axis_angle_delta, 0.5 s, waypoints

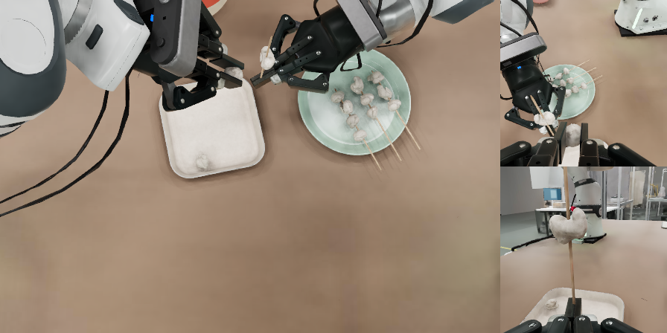R 273 -54 98, -47 86 -21, 88 48 0, 2. L 227 -8 247, -5 -69 -72, -100 7 0, 17. Camera 1 -1 858, 19 -5 -98, 0 -100 5

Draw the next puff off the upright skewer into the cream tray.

right position: 0.2 0.1 -0.1; rotation: 0.63 -0.56 0.53 0.2; gripper: 0.0
left position: -4.1 4.6 -14.1; rotation: 0.85 -0.13 -0.51 8.1; gripper: 0.5
